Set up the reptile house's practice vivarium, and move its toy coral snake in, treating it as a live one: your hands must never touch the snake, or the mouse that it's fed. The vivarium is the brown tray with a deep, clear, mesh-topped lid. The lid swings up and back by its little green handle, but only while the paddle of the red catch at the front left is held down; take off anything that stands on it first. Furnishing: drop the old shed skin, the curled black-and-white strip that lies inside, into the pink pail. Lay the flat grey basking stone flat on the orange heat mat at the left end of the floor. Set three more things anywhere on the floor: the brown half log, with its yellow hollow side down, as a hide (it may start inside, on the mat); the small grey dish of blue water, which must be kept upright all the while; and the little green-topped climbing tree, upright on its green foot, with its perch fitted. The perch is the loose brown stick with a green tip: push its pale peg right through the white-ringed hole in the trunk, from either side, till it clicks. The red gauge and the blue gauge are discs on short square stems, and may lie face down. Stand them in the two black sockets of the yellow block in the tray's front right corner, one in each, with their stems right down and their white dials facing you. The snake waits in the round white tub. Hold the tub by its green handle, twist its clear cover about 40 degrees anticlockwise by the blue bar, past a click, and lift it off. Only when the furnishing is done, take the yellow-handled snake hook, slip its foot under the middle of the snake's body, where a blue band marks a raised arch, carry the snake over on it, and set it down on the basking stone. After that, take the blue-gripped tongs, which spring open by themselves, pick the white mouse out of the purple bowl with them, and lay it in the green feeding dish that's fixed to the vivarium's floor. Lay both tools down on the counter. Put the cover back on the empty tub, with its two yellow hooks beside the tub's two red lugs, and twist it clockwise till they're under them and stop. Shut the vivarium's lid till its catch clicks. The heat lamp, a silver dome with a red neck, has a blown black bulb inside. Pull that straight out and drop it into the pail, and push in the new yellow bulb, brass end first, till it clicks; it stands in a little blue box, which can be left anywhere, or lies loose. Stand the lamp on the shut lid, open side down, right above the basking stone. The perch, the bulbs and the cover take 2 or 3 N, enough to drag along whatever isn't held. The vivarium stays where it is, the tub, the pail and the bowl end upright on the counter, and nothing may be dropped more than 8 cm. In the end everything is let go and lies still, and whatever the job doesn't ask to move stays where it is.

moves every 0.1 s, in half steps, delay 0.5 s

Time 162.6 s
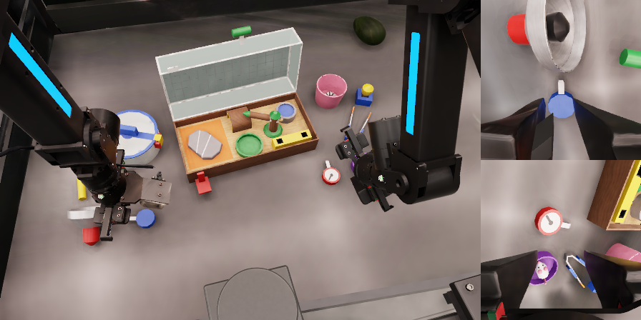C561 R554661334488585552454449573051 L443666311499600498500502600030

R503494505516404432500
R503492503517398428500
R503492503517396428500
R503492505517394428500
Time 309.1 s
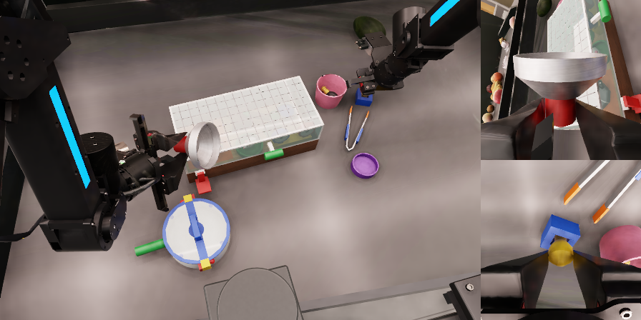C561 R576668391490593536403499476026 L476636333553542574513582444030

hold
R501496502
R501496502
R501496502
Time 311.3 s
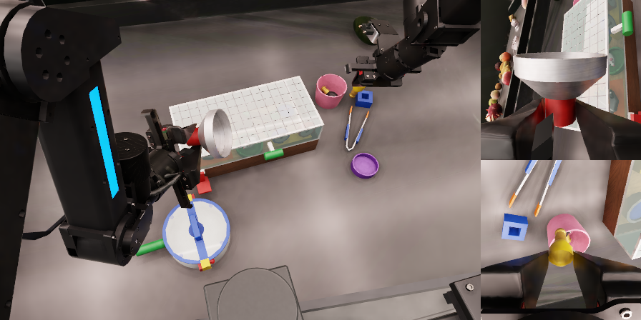C561 R563649378469590531405474482026 L482628333537542583525582448030

R444462460496504530490 L496504499
R445460458496504530490 L496502501
R446460461496504530490
R444460460496504530490
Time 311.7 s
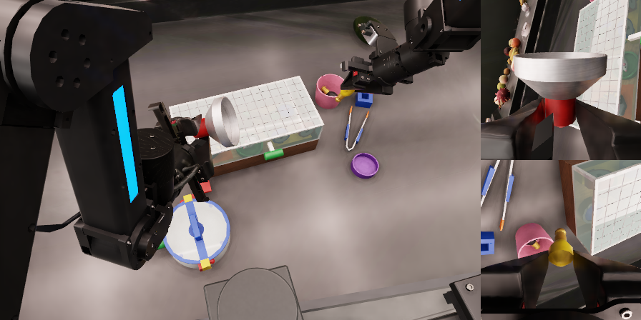C561 R554643369455584529411457487026 L485623333527541587531582452030

R445458458494506529490
R446460461494504529490
R446458461496504530490
R447458459496506530490
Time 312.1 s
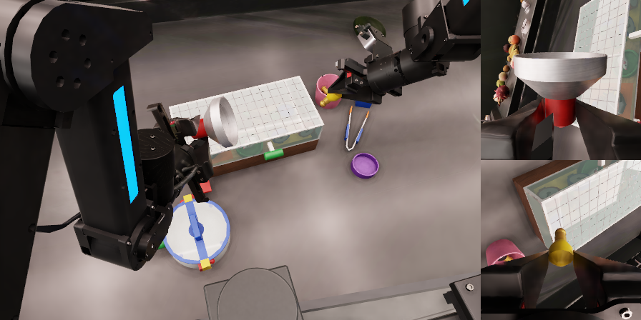C561 R544636361441576528420441492026 L484623333526542587532582452030

R446458461496504530490
R446456463496504530490
R446454461496504530490
R448456461496504530490
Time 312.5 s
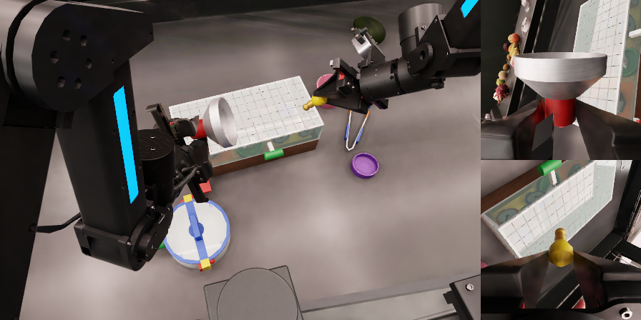C561 R535629353430566527431428497026 L484623333525542587532582452030

R450456464496504530490
R455460467497506526490
R459466468496504524490
R467472475497504520490
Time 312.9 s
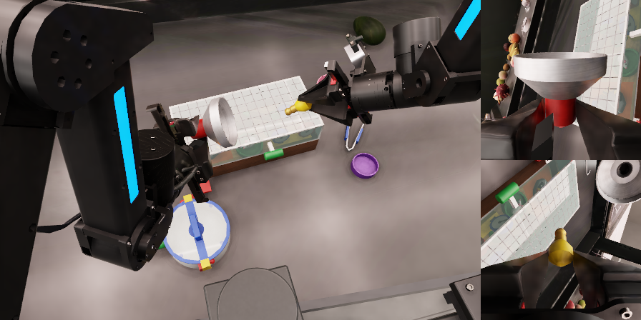C561 R525622344420554528444417502026 L484623333525542587532582452030

R481482485499502512490
R482492491500502506490
R479498494
R479502494501502502490
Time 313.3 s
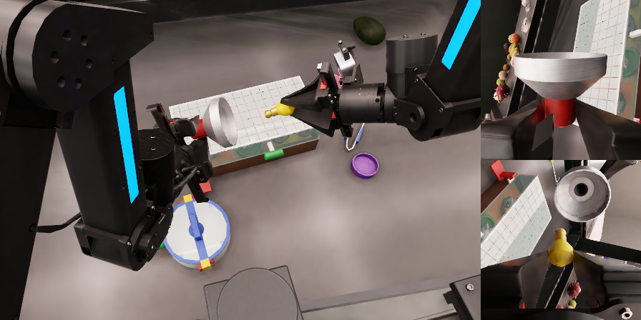C561 R517615337413541529459409506026 L484623333525542587532582452030

R483502495
R486502496501502502490
R484500498
R484502498501502502490
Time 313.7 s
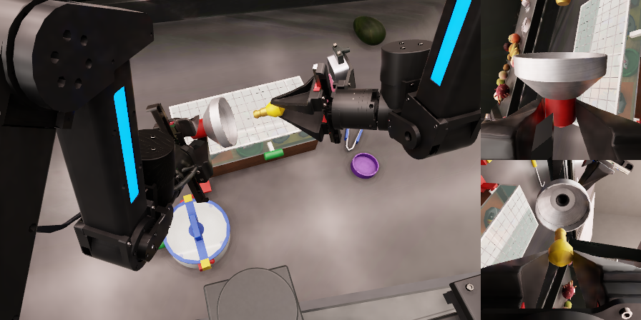C561 R512612334411535529466406508026 L484623333525542587532582452030

R488502499
R494500498
hold
hold
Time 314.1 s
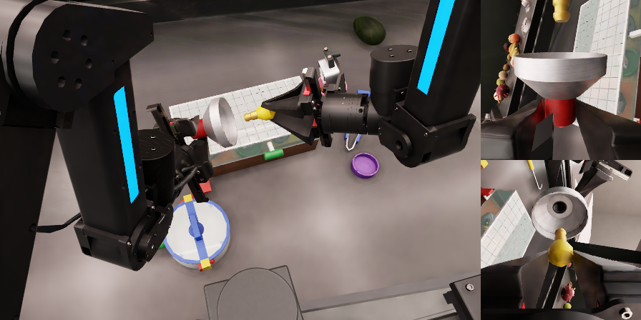C561 R509613333411534529467406508026 L484623333525542587532582452030

hold
hold
hold
hold
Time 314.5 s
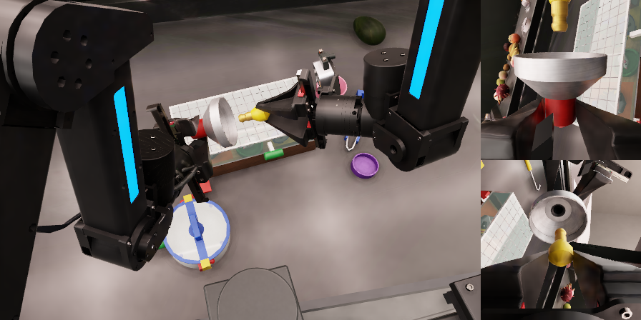C561 R507613333410533530468406508026 L484623333525542587532582452030

hold
hold
R484506500
R466512497502502499490
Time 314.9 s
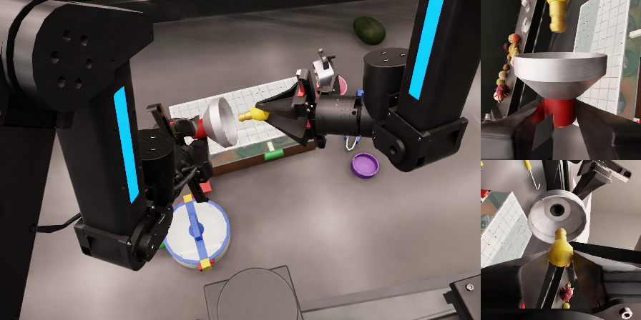C561 R507613333410533530468406508026 L484623333525542587532582452030

R459512497
R463510500503504497490
R470508504
R473510501
R479508501
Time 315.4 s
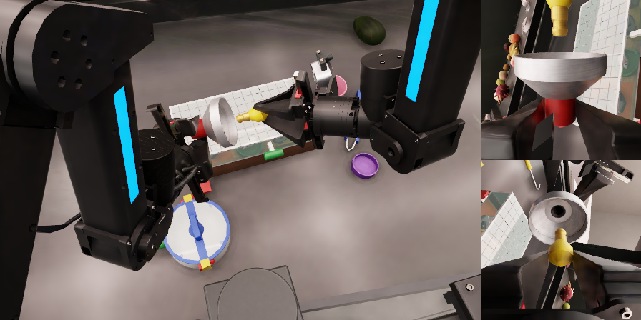C561 R505614333411533530468406508026 L484623333525542587532582452030

R481506501
R483504502
R485504502
R487504503
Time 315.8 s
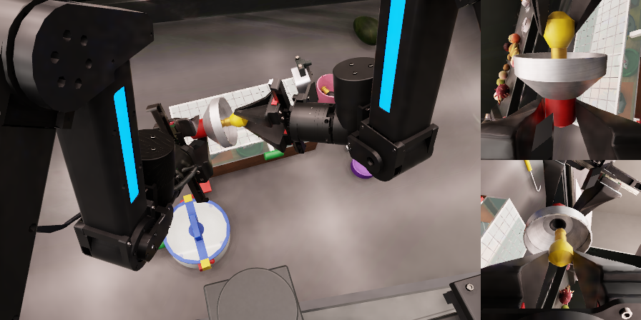C561 R498616332411534532466406506026 L484623333525542587532582452030

R485504500
R484504498
R483504495
R487502494
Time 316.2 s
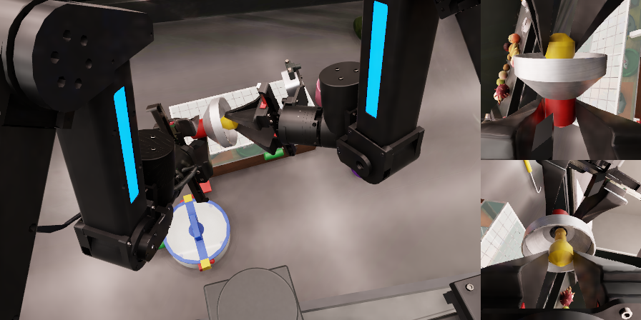C561 R495617332412534532466406507026 L484623333525542587532582452030

R493500496
R497498497
R497498497
R497498497
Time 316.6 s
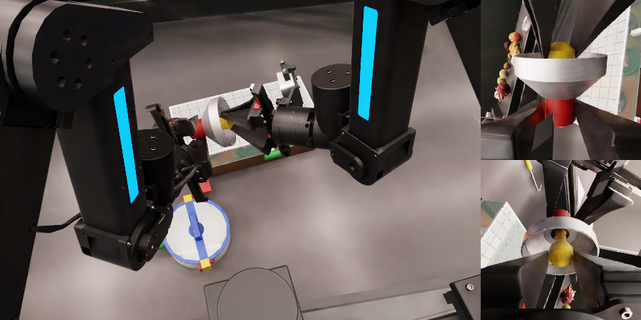C561 R492618332412535534466406507026 L483623333524542588532582452030

R497498497
R497498495
R497498495
R497498497
R497498497
R497498495
R499498496
R499498498
R493500496
R487502494
R483504495
R479504494
R479504494 L506498500
R479506492 L509498498
R483504493 L513496499501506498490
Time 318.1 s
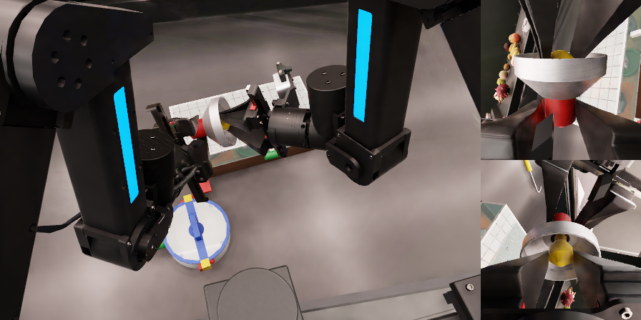C561 R491619332412535533466406507026 L483623333524542588532582452030

R489502493 L513494499501506498490
R491498494 L510496501
R491498494 L510496501
R497496495 L508496500
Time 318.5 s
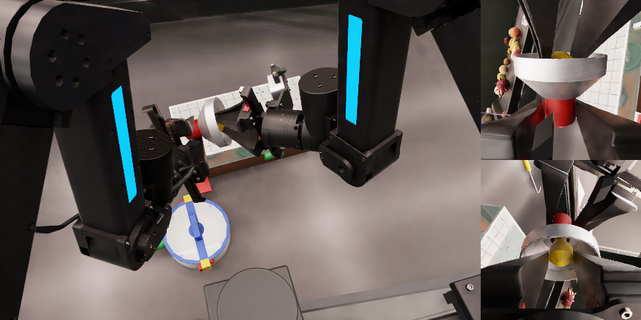C561 R489620332412535534466406507026 L482624333521543588533582452030

R503494497 L508496500
R507492496 L508496500
R511490497 L506496502
R509490498
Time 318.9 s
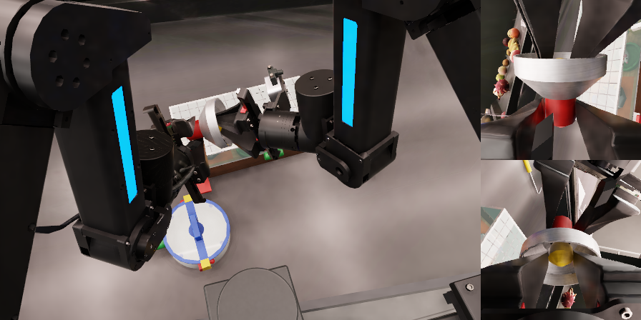C561 R488620332412535534466406507026 L482624333522543588533581452030

R502492499 L495498503
R499494498 L491500502
R499494498 L491500502
R499496498 L491502502
R499496498 L491502502
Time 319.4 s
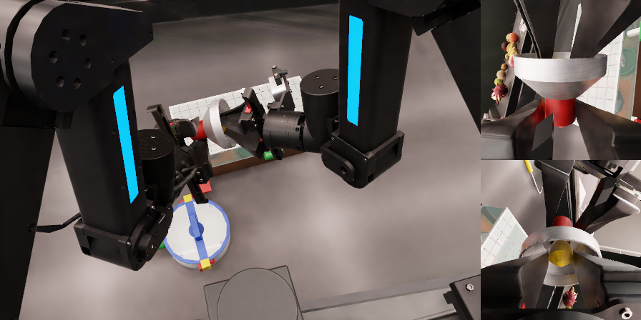C561 R490620332413535533466407508026 L484624333525543587532581451030

R499496498 L492502500
R499498498 L492502500
L492504500
L494504500
L494504498
L494504498
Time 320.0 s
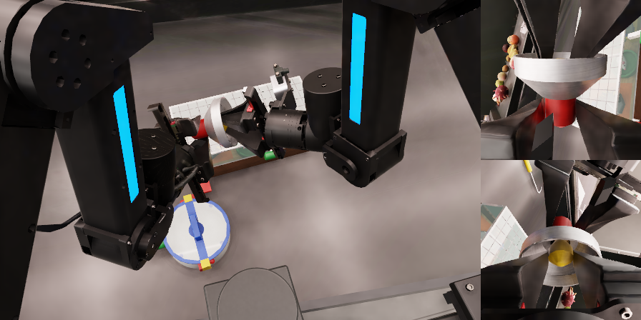C561 R490619332412535533466406507026 L484623333526542587532581451030

L496504499
L496504501
L496504499
L496504499
L496502501
L496502501
L496504499
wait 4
R499498498499498502514
R499498498499498502510
R500498500499500502508
R506506516501510496500 L511496499
R508506517501510496500 L513496499503506497490
R508506517501510496500 L511496499
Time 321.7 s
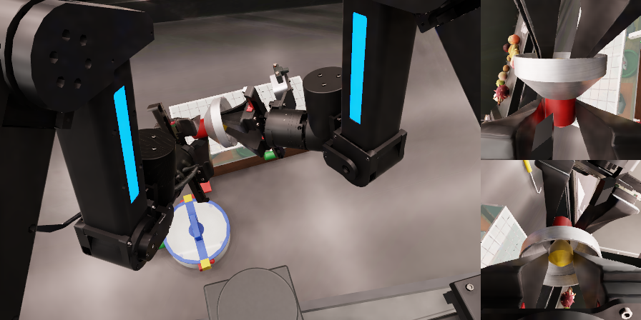C561 R490619332412535533466406507027 L484623333525542587532582452030

R520502511501508496500 L511494499
R533496509501508496500 L506496500
R544488508501506498500 L500496500511516536490
R547484504 L493496502522530574490
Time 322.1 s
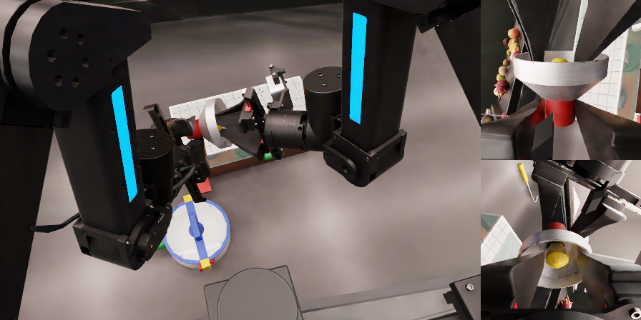C561 R489618330410533528468406506035 L482624333522543588532582452030

R558480501 L493498502528540597490
R567478497 L495496505531544601490
R576482504500510492500 L495498503530542597490
R578494509494518482500 L495496503528540590490
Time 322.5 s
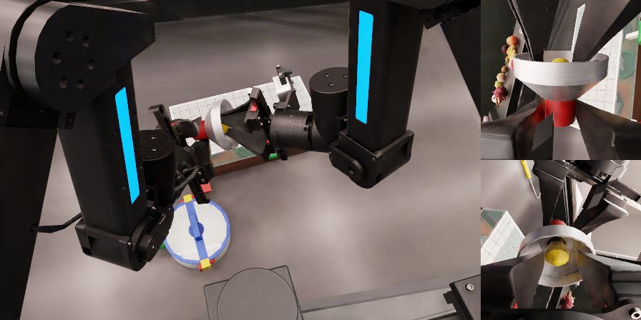C561 R493618330411534530467406507035 L485623333526542587529582451030

R566504509493520481500 L495494503523530568490
R570508510491522481500 L495494503521530568490
R578508509489524478500 L497494505524532573490
R572508511491522481500 L497494505520528563490
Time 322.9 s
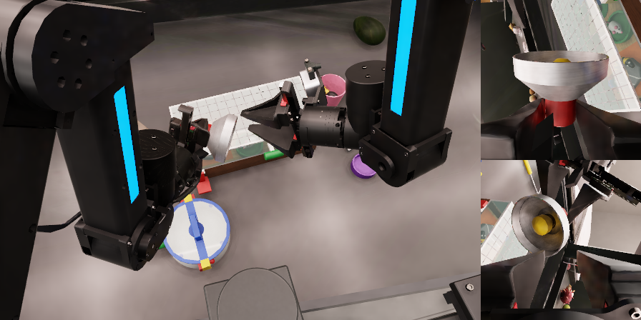C561 R503614329411534532467406508035 L484624333526543587470589465030

R573510507489522478500 L497494505522528566490
R579510507487524478500 L497494505523532575490
R571510507489520480500 L497492505522528564490
R574512503487522480500 L495498519521524537490
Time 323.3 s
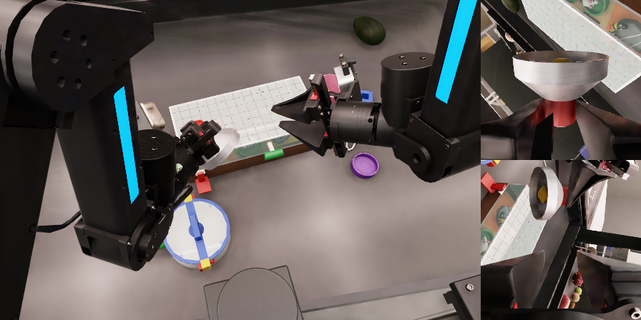C561 R515612330419543539460410515035 L484624332526543586427567488030

R580510503487524478500 L493500533521524516490
R572510503489522478500 L492502531517520505490
R572510501487520478500 L494500529518522503490
R581508501485522477500 L498502532520526501490
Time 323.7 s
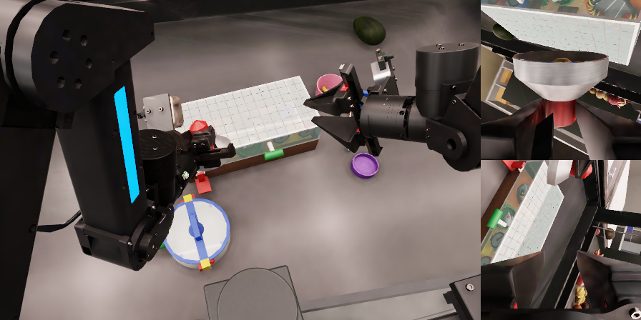C561 R528611332429553547453415525035 L484624332526544586406532512030

R572508501487520480500 L497500528518522501490
R575510499487522480500 L497502528518522501490
R581508501487524480500 L500502531520524501490
R574506503489522480500 L495502528518522503490
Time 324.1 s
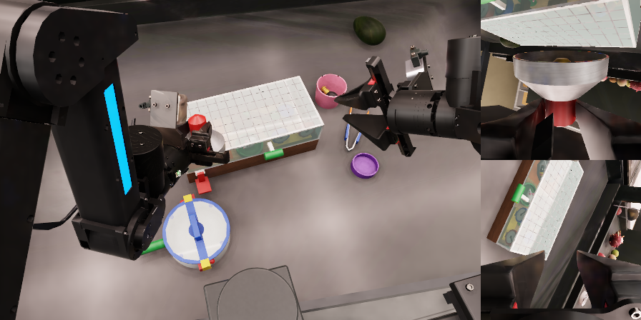C561 R539611333440561552449421534035 L483626336532539586405519526030

R574506501487520480500 L495504526516522502490
R581504501485522477500 L499508529518526503490
R573504499487522480500 L498510524514522502490
R573506497487522480500 L496510522514522502490
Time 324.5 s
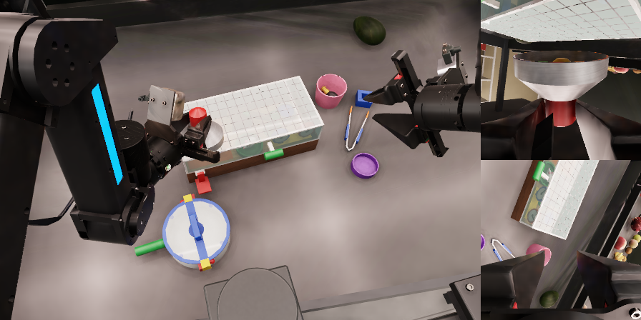C561 R552611334454571554446430546035 L482628343546529584411514544030

R582504497485524477500 L497510526516524502490
R575502499489520480500 L494510523514522502490
R545502495491512487500 L495524517510516501490
R520504493493506494500 L498538514508516500490
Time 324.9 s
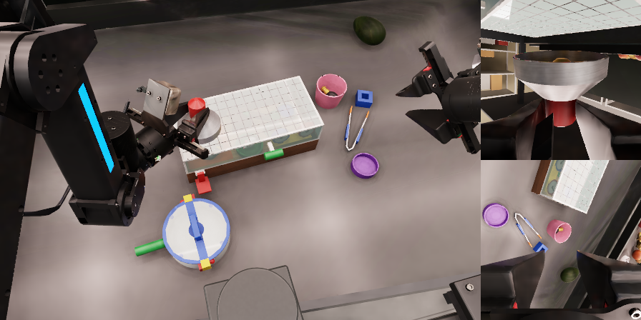C561 R565611335470578555445439557035 L482629348558521579418507557030

R512504495495504495500 L498542506502510501490
R511502497 L498538501
R511502497 L498526501
R509502496 L498518501
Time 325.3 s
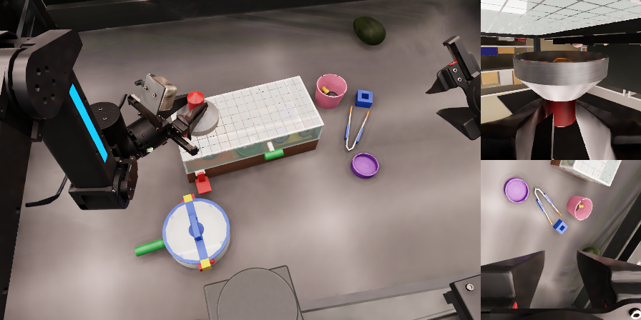C561 R575610336483583553447447566035 L481630353567515573426501567030

R507502498 L498508501
R506500500 L498506499
L496506499498498499518
L496506499498498499518
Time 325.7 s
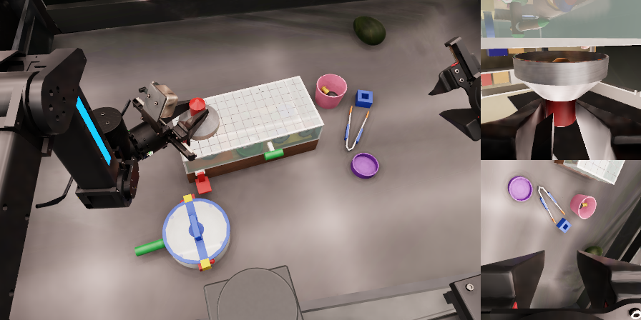C561 R577611336485584552447449567035 L481638355572513569431498572030

L496506499498498499516
L496508499
L498506501
L498504501
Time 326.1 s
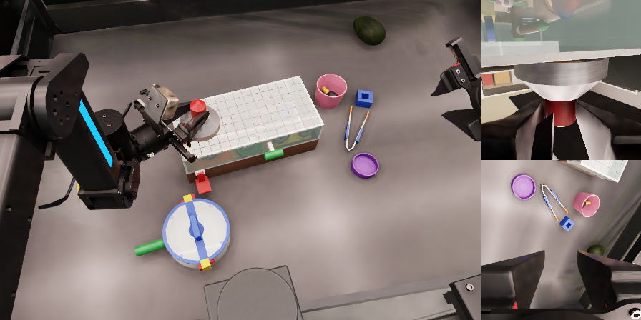C561 R578611335486585551447450568035 L481639355572512568431498573031

hold
L491494494
L483488485
L475472477
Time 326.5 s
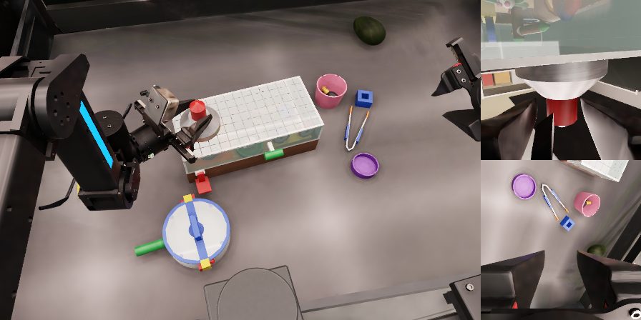C561 R578611335487585551447450569035 L481639355572512568431498573047

L472458474
L459460466501494502500
L448466461498488506500
L441470457496482507500
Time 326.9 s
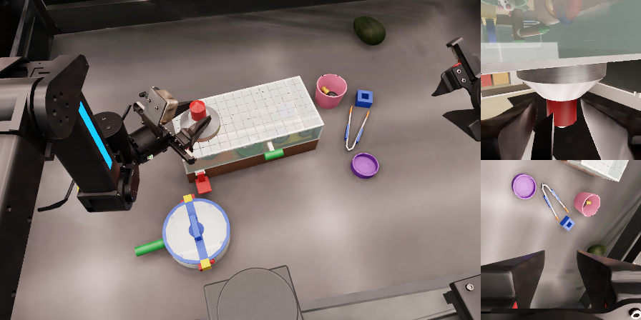C561 R578611335487585551447450569035 L480640354571514569430499572047

L459478475498488506500
L461478477498488506500
L453476467497484505500
L438472461496480507500
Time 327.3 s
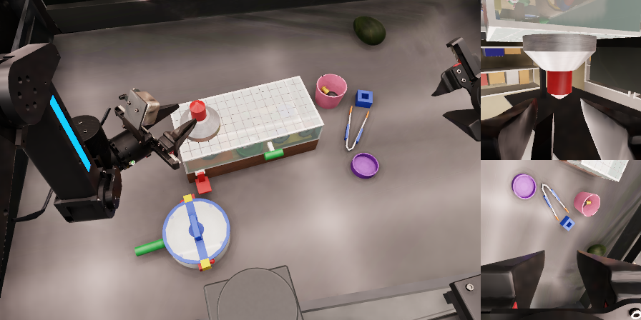C561 R578611335487585551447450569035 L474635349570515570429500570047

L459478477498486506500
L461476477498488506500
L453476467496484507500
L442474462494482507500
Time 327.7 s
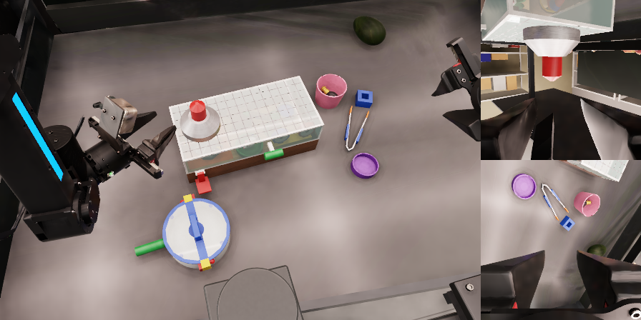C561 R578611335487585551447450569035 L464631341561520576422501562047

L459480475497488505500
L468484479498490506500
L471486478497490505500
L470484480497490503500
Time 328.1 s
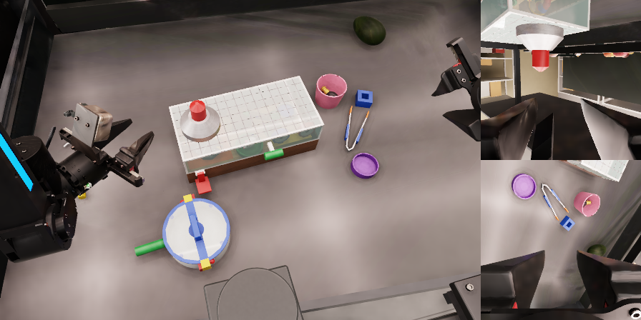C561 R578611335487585551447450569035 L455627335552525582416501554047

L475486485499494504500
L483490487499496504500
L487490488499496504500
L490490489
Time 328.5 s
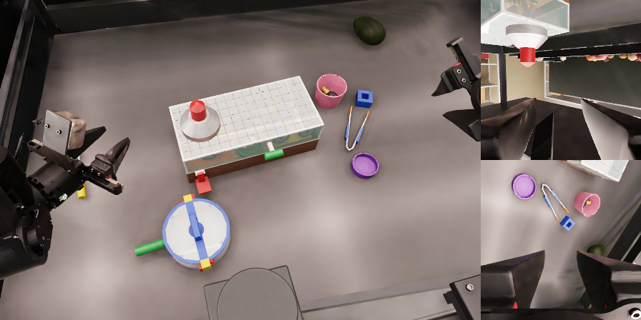C561 R578611335487585551447450569035 L447624329544529585411500545047

L488492491499496502500
L488492491
L488492491499496502500
L493492494
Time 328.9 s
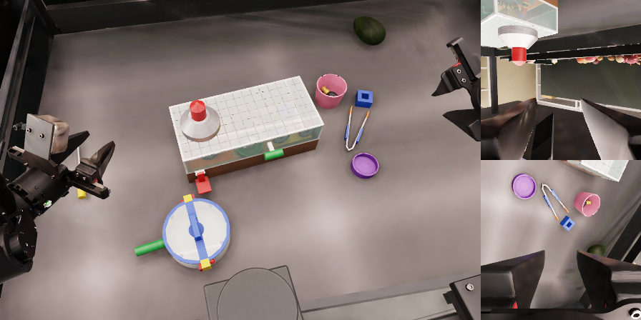C561 R578611335487585551447450569035 L442622326539532587409499541047

L499494498
L500494500
L500496500
L500496500
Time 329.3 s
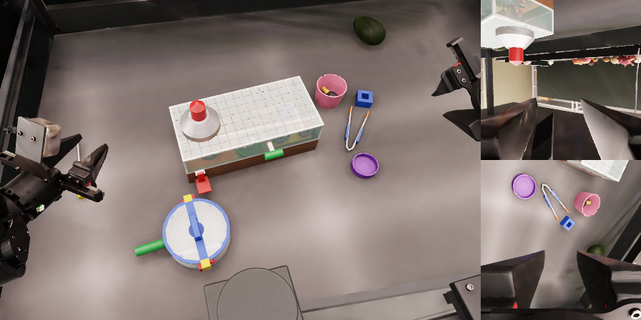C561 R578611335487585551447450569035 L440621324536533587408499538047

hold
hold
hold
hold
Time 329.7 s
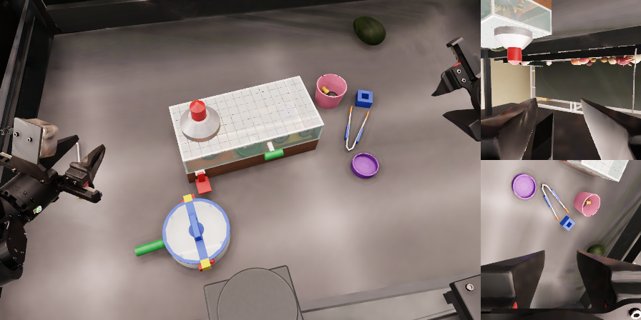C561 R578611335487585551447450569035 L439621324535533588407499537047

hold
hold
hold
hold
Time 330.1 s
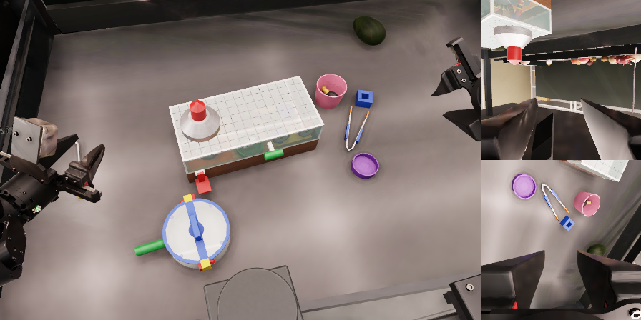C561 R578611335487585551447450569035 L439621324535533588407499537047

hold
hold
hold
hold
